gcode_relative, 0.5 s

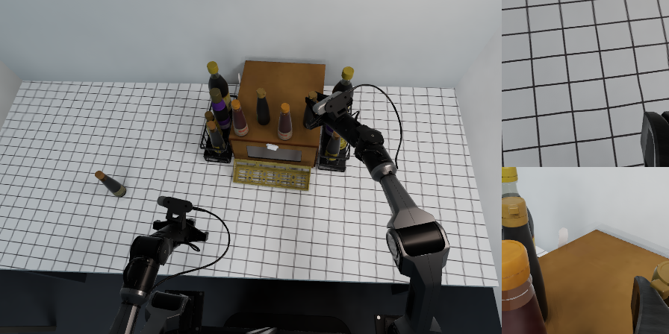R 573 -41 278, 76 62 -18, 63 -77 -1, 23. L 214 273 179, 52 -8 -85, -15 -99 0, 0. Camera -6 2 1029, 42 13 -90, 11 -99 -10

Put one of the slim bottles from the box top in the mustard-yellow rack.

T1 G91 G1 X-40.5 Y1.6 Z31.5 A0.4 B-0.4 C0.7 S0.0
